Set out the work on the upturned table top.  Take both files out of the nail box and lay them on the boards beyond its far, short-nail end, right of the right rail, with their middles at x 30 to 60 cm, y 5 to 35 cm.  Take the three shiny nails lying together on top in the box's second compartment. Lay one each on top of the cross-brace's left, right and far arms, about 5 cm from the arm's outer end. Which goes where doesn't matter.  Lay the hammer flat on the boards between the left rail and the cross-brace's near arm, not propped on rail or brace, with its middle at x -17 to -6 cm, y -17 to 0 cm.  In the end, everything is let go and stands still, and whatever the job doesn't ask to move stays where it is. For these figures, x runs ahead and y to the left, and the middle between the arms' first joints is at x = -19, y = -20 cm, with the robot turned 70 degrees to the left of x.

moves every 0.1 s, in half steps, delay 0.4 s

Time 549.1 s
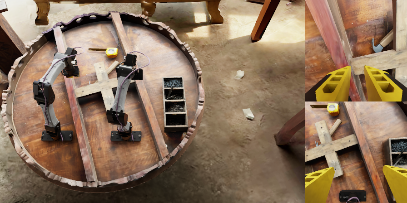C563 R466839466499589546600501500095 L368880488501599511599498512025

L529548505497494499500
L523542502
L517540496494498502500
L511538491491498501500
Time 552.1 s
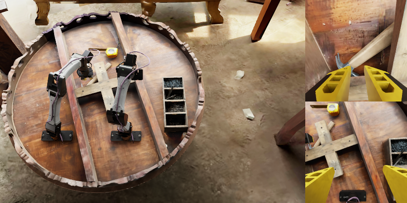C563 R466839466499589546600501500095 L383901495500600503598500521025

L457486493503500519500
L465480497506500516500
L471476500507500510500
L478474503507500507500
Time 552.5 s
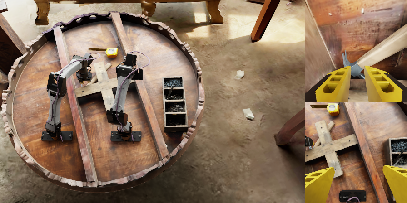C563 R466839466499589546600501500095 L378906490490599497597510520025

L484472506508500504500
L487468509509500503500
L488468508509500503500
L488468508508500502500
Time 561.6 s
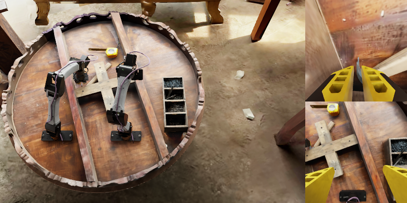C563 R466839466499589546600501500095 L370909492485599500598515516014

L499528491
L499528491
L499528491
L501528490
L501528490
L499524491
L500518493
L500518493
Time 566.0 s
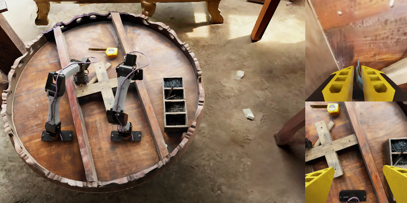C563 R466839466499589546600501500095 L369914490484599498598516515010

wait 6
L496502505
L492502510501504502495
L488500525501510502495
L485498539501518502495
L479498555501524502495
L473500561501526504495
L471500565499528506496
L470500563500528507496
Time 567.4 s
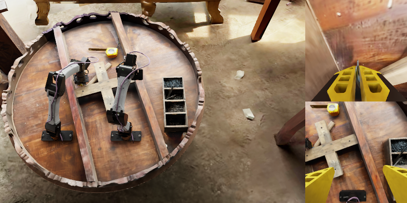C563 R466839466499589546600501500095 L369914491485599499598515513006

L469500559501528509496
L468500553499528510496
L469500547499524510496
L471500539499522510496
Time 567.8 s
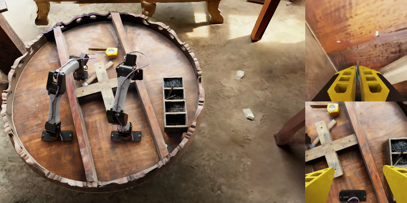C563 R466839466499589546600501500095 L368914500488599501599512502005

L472502526501516512496
L473502518499512513496
L476500511499508513496
L478500507499506513496
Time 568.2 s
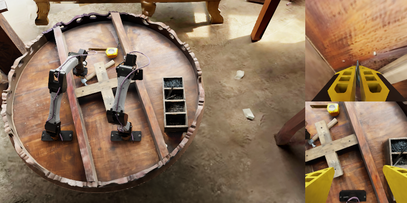C563 R466839466499589546600501500095 L367914509490599503599511490005

L478502503499504513496
L477502501499502513496
L478500503499502513496
L477502501499502513496
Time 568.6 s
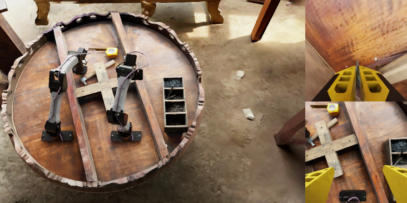C563 R466839466499589546600501500095 L366914511490599504598510485005

L477502501499502513496
L478502500499502513496
L477502501499502513496
L477502501499502513496
L477502501499502513496
L477502501499502513496
L477502501499502513496
L478502500499502513496
L480502499498502511496
L482502498498500508496
L482502495498500508496
L482504495498500508496
L482504495497500509496
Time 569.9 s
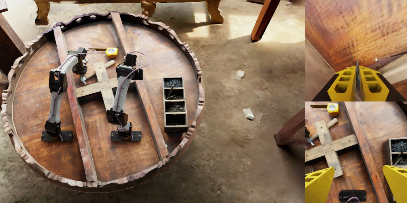C563 R466839466499589546600501500095 L366914512489599505598511484005

L482504495497500509496
L482504495498500508496
L484504494498500508496
L483504492498498508496
L483504492498498508496
L483504492497500509496
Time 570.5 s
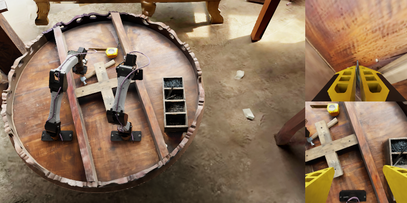C563 R466839466499589546600501500095 L365914512489599505598512483005

L487504494498500508514
L491504497498498508510
L492504496497498507507
hold
L504496499
L504498499
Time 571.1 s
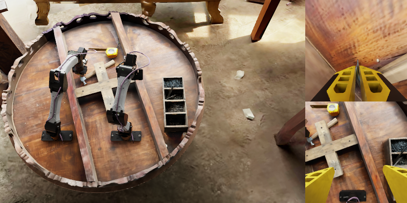C563 R466839466499589546600501500095 L364914512486599505598514483011

L504496499
L504496499
L506496498
L504496499
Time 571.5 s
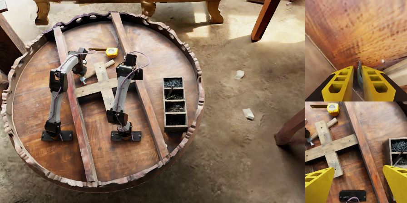C563 R466839466499589546600501500095 L363914512484599504597516483015

L504496499
L506498498
L504496499
L506496498
L506496498
L504496499
L504496499
L506498498
L506496498
L504498499
L506496498
L504496499
L504496499
L506496498
L504496499
L504496499
L504496499
L507492500
L507486500
L508472502
L511456502
L519442499506508491500
L527436497510516486500
L541436490519536478500
L551424490529552471500
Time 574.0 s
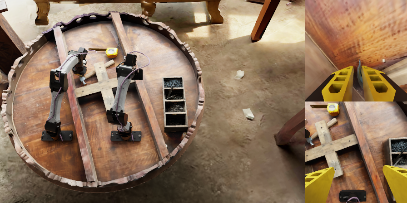C563 R466839466499589546600501500095 L363914512483598503597517483015

L563420497538564463540
L574422511545572456540
L581438521546570453522
L571452520543568457500
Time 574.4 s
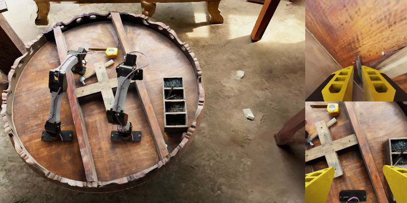C563 R466839466499589546600501500095 L362911509484599503595517473015

L567458525540560459500
L564456525538554460500
L558448526537546461500
L554444524533538463500
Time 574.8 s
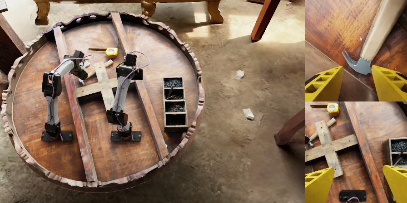C563 R466839466499589546600501500095 L367907504499599516584510446054

L550442525529530468500
L546442522526522471500
L541444518521516474500
L536444515518512476500
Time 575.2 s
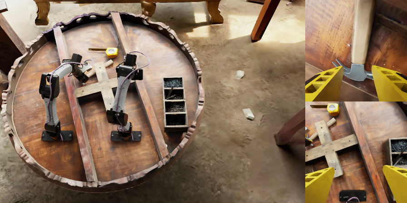C563 R466839466499589546600501500095 L371909504513596523569507428054

L533444514516508477500
L532444512516506477500
L530444513516504477500
L530446513514504478500
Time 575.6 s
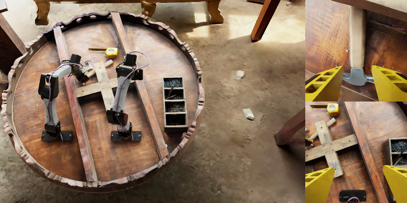C563 R466839466499589546600501500095 L373909505519595526563508423054

L530446513514504478500
L530446513514504478500
L530446513514504478500
L530446513514504478500
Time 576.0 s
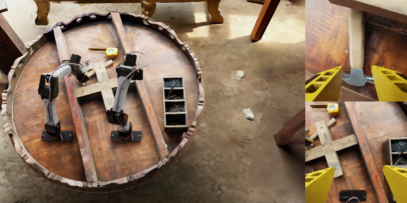C563 R466839466499589546600501500095 L373909505520594526562508422054

L530446513514504478500
L527452511513504480500
L522466507509502484500
L514488500502502489500
L509502496498502494500
L508506494497500495500
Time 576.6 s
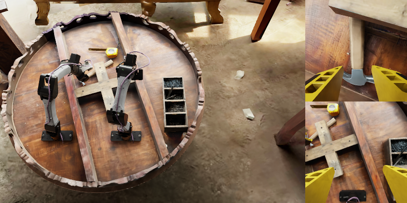C563 R466839466499589546600501500095 L375905506524592530562509422054

L507504496
L507504496
L507504496
L507504496
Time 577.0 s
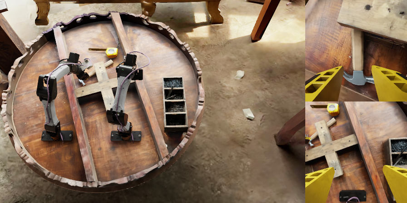C563 R466839466499589546600501500095 L376901507528590533561510422054

L507504496
L508504497
L506502498
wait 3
L501512502
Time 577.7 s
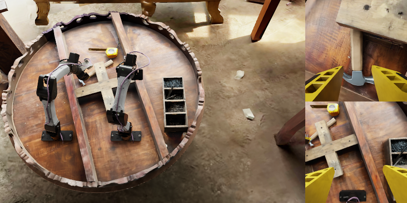C563 R466839466499589546600501500095 L377902507529590532561508422054

L502522503499496498500
L503540508499494498500
L502556511497492499500
L504562514498494501500
L506568513497496502500
L507562510495496503500
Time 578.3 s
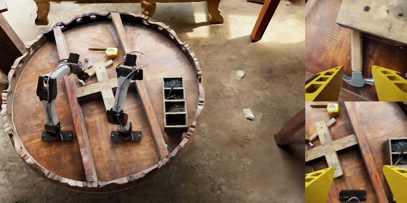C563 R466839466499589546600501500095 L377902507529590533562508422054

L506552513
L507546510
L507540510
L507532510
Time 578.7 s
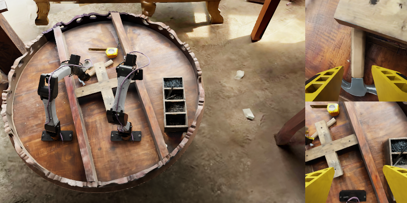C563 R466839466499589546600501500095 L377908509530589534565507424054

L506528508
L504524507
L504522507
L504522507
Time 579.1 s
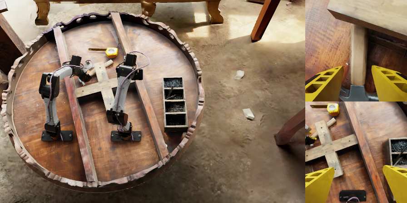C563 R466839466499589546600501500095 L378912510530589533566506425054

L503522505
L505522504
L503520505
L503520505
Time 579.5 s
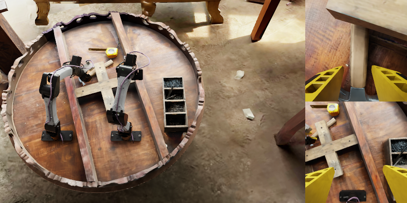C563 R466839466499589546600501500095 L378912510530589534566506425054

L503520505
L503520505
L503520505
L502518503
L501508504
L499500506
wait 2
L499502503500500500460
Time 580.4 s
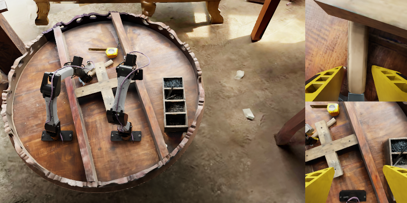C563 R466839466499589546600501500095 L379915510528590532565506425054

L500502500500500500460
L500500500500500500464
L500500500500500500470
L498500501500500500470
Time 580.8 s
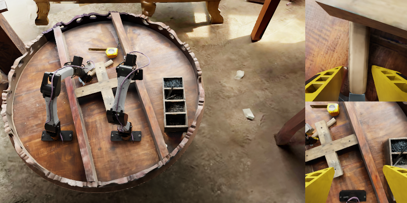C563 R466839466499589546600501500095 L379915511528590533565507425045

L498500501500500500470
hold
hold
hold
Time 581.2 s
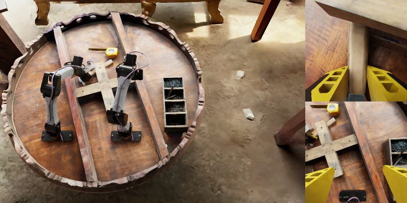C563 R466839466499589546600501500095 L379915511528590533565507425031

hold
L496498505500504500490
L491496508500508500490
L481492522502520499490
L472488533502530499490
L464488550502540499490
L460488555502544499490
L463488553502548499490
L469488547501550497490
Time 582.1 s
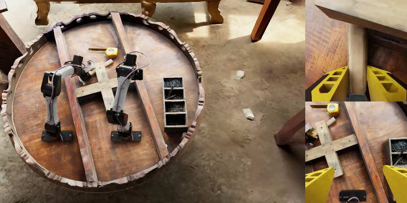C563 R466839466499589546600501500095 L378915512529591531562507422031

L476488540499544498490
L480488535499538498490
L485490524498530497490
L487490516498524497490
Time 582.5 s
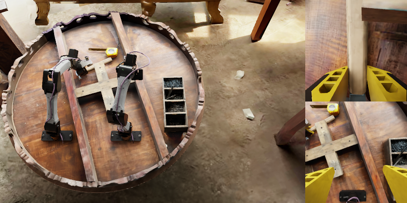C563 R466839466499589546600501500095 L372915524534590526547508412031

L490490507498518497490
L491490501498512497490
L494490494498508497490
L494490492498506497490
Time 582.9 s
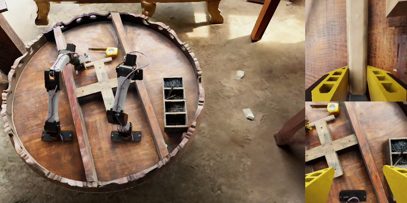C563 R466839466499589546600501500095 L369915532538590521532508406031

L494490492498506497490
L494490492499506498490
L496490493499506498490
L494490492
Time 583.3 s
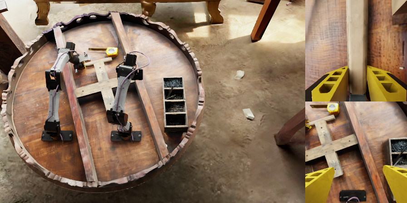C563 R466839466499589546600501500095 L368915534539590519528508404031

L494490492
L494490492
L494490492
L496490493
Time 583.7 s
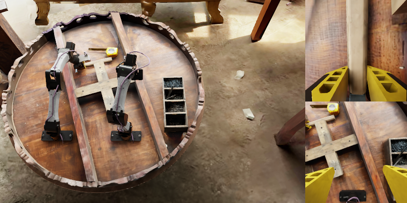C563 R466839466499589546600501500095 L368915534539590519528508404031

L494490492
L494490492
L494490492
L494490492
L494490492
L496490493
L496490493
L497490495
L497490495
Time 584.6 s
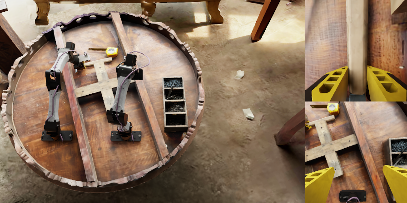C563 R466839466499589546600501500095 L368915534539590518527508404031

L497490495
L497490495
L497490495
L497490495
L497490495
L497490495
L497490495
L498490497
L501490497
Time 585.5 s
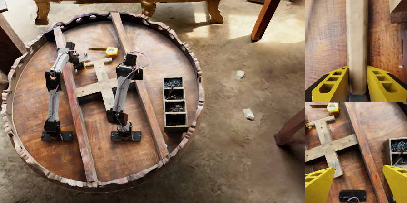C563 R466839466499589546600501500095 L368915534539590518526508404031

L502490499
L502490499
L502490499
L502484499
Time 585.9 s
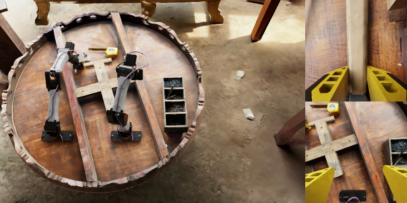C563 R466839466499589546600501500095 L367915533539590517525507403031

L502476499502498496490
L502456499507498496490
L503436501509498496490
L503410501514498496490
L503384505520498494490
L506354506524498493490
L508332509531498492490
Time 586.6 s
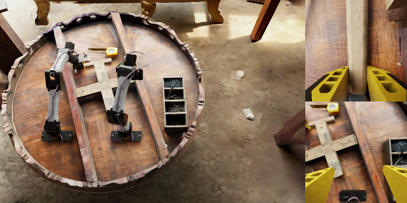C563 R466839466499589546600501500095 L367915533539590517525507403031

L512316497532496491490
L518314481531496492490
L527334453522482493490
L536354435516470492490
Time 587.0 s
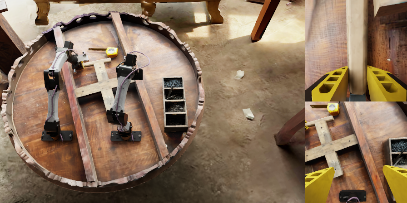C563 R466839466499589546600501500095 L367909531539590517525508403031

L545386412508452494490
L555404406507440496490
L560420398508426494490
L555428394511414495490
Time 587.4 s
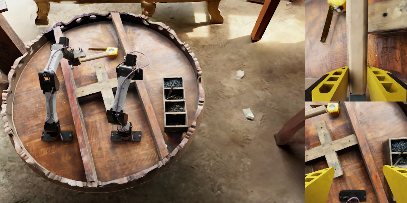C563 R466839466499589546600501500095 L367889526539588525529514405031

L550438388514402493490
L549444386519394492490
L547452383522388490490
L544458382522384490490
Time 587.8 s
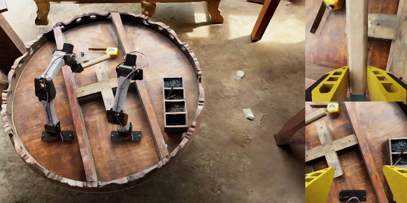C563 R466839466499589546600501500095 L375881504530592527550509414031

L540462380521380488490
L531468374519376490490
L522474367518378491490
L515478360517380493490
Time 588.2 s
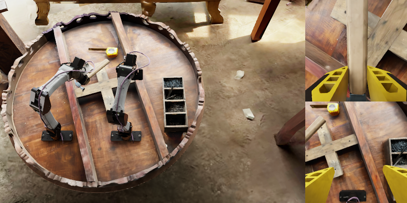C563 R466839466499589546600501500095 L386878478514593534579511440031

L515476360518396495490
L521480361519410497490
L521490361521434498490
L515494363520450501490
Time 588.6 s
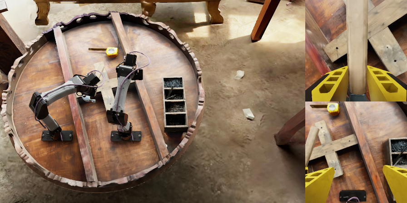C563 R466839466499589546600501500095 L397877454497593536598511481031

L509504384520464501490
L507512399520472501490
L497540442517476501490
L488562474514480503490
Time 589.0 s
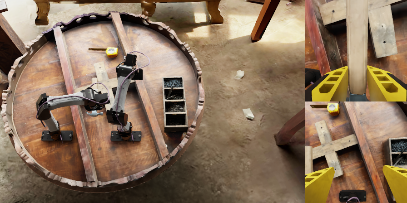C563 R466839466499589546600501500095 L406877428487593534599510512031

L481582501513484501490
L481594508513490501490
L491596508512494499490
L497594509511496498490
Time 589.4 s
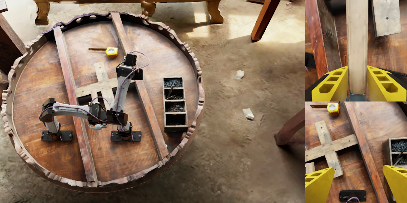C563 R466839466499589546600501500095 L410882410484592536597509521031

L499582510511498495490
L495570511511498495490
L492556510511498498490
L491546511511498498490
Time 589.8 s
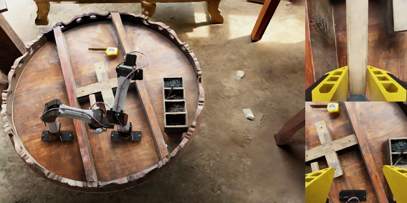C563 R466839466499589546600501500095 L407897409479591536596512525031

L488538511512498499490
L485530510510498501490
L485520510511498502490
L483514511509498503490
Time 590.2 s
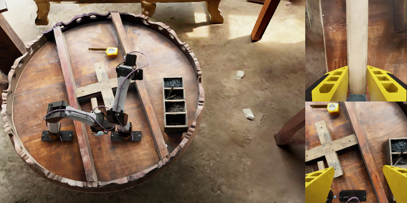C563 R466839466499589546600501500095 L408909409481591536596510526031

L482508509511500505490
L479508509511500505490
L481506508509500506490
L479506509509500506490
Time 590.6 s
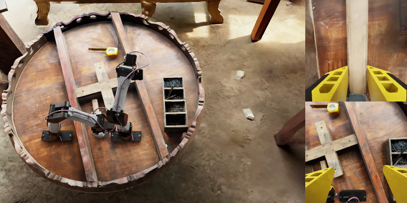C563 R466839466499589546600501500095 L409913409483592536596508526031

L479504509509498506490
L480504506508500504490
L480504506508500504490
L480504506508500504490
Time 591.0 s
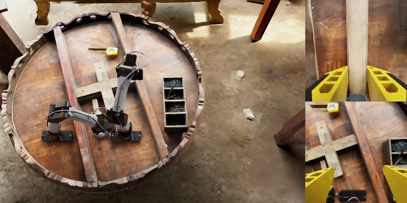C563 R466839466499589546600501500095 L409914410483591537596508526031

L480504506508500504490
L480504506509500506490
L483500507508498504490
L484498506508498504490
L484498506506498506490
L484498506506498506490
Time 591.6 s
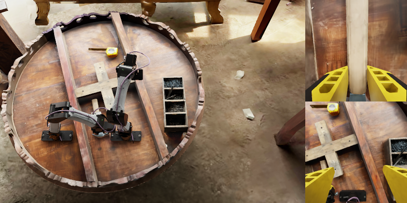C563 R466839466499589546600501500095 L408914410483591537596508526031

L484498506508498504490
L484498506506498506490
L484498506506498506490
L484498506506498506490
L484498506506498506490
L484498506506498506490
L486498504506500506490
L486498504506500506490
L487498506506502506490
L489498505505502504490
L489498505505502504490
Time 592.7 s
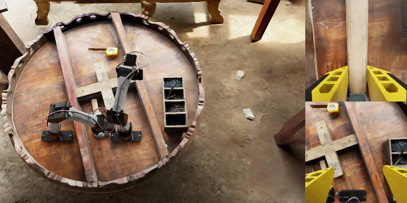C563 R466839466499589546600501500095 L408914410482591538596507527031

L489496505505502504490
L492496506505502504490
L493496504505502504490
L493496504
